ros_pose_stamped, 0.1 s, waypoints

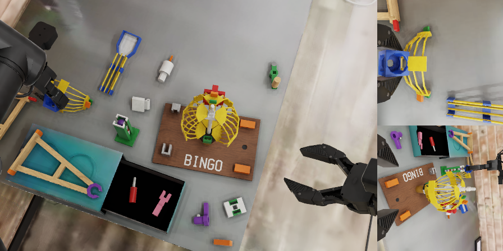R 351 -189 180, 44 69 -57, 84 -54 -1, 72. L 564 389 59, 1 0 -100, -46 -89 -1, 40. Camera 154 42 1013, 33 0 -94, -1 -100 0
right_pose: {position: {x: 0.3508, y: -0.1894, z: 0.1804}, orientation: {x: -0.778, y: -0.425, z: -0.404, w: 0.225}}
right_gripper: {position: 0.0716}
left_pose: {position: {x: 0.5640, y: 0.3885, z: 0.0594}, orientation: {x: -0.972, y: 0.235, z: -0.002, w: 0.002}}
left_gripper: {position: 0.0398}

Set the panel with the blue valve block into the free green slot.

right_pose: {position: {x: 0.3506, y: -0.1890, z: 0.1804}, orientation: {x: -0.778, y: -0.428, z: -0.404, w: 0.221}}
right_gripper: {position: 0.0717}
left_pose: {position: {x: 0.5636, y: 0.3877, z: 0.0758}, orientation: {x: -0.972, y: 0.234, z: -0.005, w: 0.002}}
left_gripper: {position: 0.0000}
